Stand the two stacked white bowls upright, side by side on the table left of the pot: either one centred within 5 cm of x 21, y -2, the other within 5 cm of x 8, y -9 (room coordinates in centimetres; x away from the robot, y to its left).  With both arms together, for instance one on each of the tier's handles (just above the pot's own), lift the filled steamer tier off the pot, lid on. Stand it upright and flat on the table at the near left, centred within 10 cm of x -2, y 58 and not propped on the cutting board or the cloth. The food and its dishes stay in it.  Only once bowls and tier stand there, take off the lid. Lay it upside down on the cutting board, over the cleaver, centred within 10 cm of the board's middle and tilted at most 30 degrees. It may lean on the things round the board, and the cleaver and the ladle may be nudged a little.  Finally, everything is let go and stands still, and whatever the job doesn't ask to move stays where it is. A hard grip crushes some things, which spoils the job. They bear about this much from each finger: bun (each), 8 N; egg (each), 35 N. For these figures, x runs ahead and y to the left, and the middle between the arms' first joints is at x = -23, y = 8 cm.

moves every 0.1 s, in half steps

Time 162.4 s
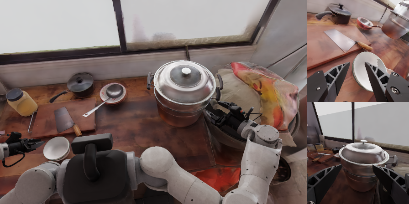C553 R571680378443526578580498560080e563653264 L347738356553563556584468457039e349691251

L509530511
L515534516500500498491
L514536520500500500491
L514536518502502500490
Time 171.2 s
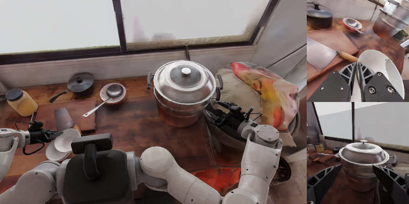C553 R571680378443526578580498560080e563653264 L377731367561563548577467446004e345690259

L631502533500524500497e459460564
L630506529500524502497
L630504529502524502497
L632502529502526502497
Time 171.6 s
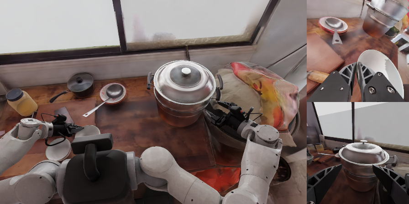C553 R571680378443526578580498560080e563653264 L405730374569562538567466434004e337677277

L628508529500524504497
L624514527497522506497
L624522523498518504497
L624522527500514502497
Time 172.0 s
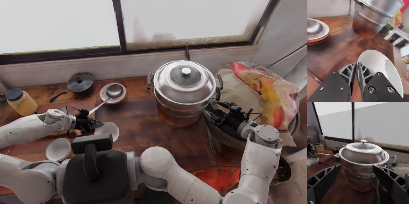C553 R571680378443526578580498560080e563653264 L431732381573563528558467425004e341652310

L626526527500508502497
L628528529
L628532525500496502497
L628534527500490500497
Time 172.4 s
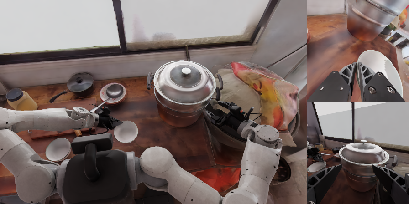C553 R571680378443526578580498560080e563653264 L458737387571564529559468426004e355652335

L628536523500490498497
L626538525500490500497
L585550517500494500497
L543560508e568518541
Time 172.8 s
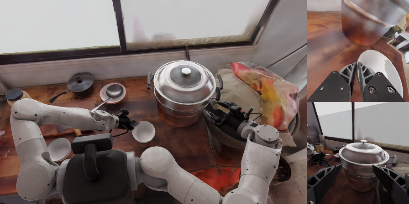C553 R571680378443526578580498560080e563653264 L478746390570563533563467430004e371659350

L509556507e552498525
L499538506
L497516512504498500529
L499506506502498500529e523480506
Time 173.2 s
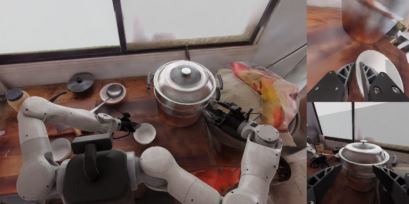C553 R571680378443526578580498560080e563653264 L480752391570563533563466430020e378659353

L498504502500498502520e523476506
L495500506
L496502504
L498502504
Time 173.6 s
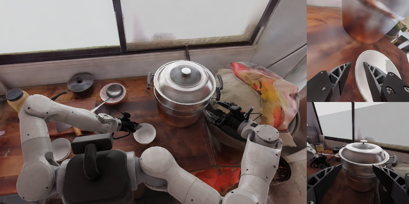C553 R571680378443526578580498560080e563653264 L479752391570563534564467430031e380656354

L498502502
hold
hold
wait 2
L486474497
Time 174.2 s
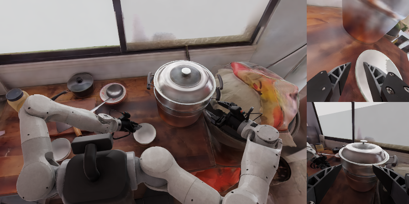C553 R571680378443526578580498560080e563653264 L479752391569564534564467431031e379655353

L473450489
L442440480
L416440471
L389470467
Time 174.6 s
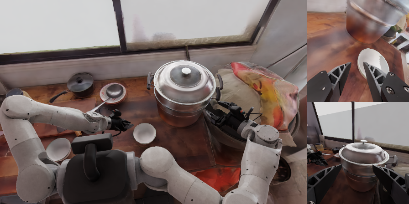C553 R571680378443526578580498560080e563653264 L465742386569563534564468430031e367647344

L375496463500498500500
L363516462
L365516462498496500500
L365514466498494500500
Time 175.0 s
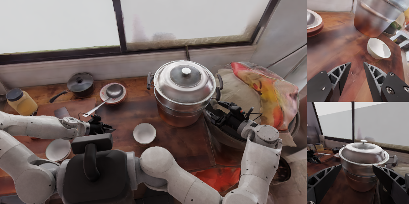C553 R571680378443526578580498560080e563653264 L438744379569564535565468431031e350645325

L369510467498494498500e426520376
L368504469500494498500e433530363
L366502472500492500500
L366498476500492500500
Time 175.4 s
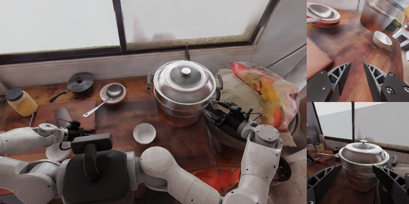C553 R571680378443526578580498560080e563653264 L411745371568564536566466433031e339648301

L365494478502492500500
L363492480502492500505e509464449
L362492476502492502505e513460469
L362494476502492502500
